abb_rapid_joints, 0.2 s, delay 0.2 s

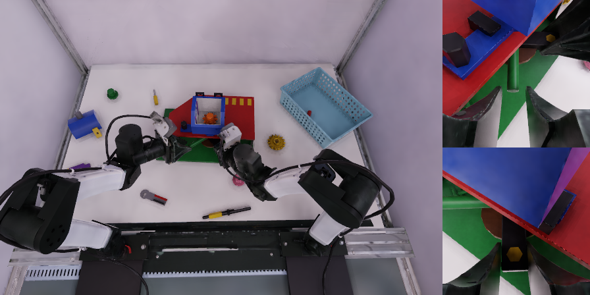R joints 48 99 30 51 15 3, 313 -20 77, 81 52 -28, 54 -84 2, 26. L joints -19 86 26 40 38 6, 307 94 106, 51 -82 -26, -83 -55 11, 24. Camera -89 -10 837, 47 -2 -88, -2 -100 1
T_ROB_R: MoveAbsJ [47.9,98.8,30.0,51.1,14.6,3.5], vmax, fine, tool0;
T_ROB_R: g_MoveTo 25.8;
T_ROB_L: MoveAbsJ [-18.7,85.6,25.6,39.7,37.7,5.7], vmax, fine, tool0;
T_ROB_L: g_MoveTo 24.2;

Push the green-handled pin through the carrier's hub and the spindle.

T_ROB_R: g_MoveTo 0.3;
T_ROB_L: MoveAbsJ [-18.6,85.3,25.4,38.9,38.1,6.3], vmax, fine, tool0;
T_ROB_L: g_MoveTo 23.2;
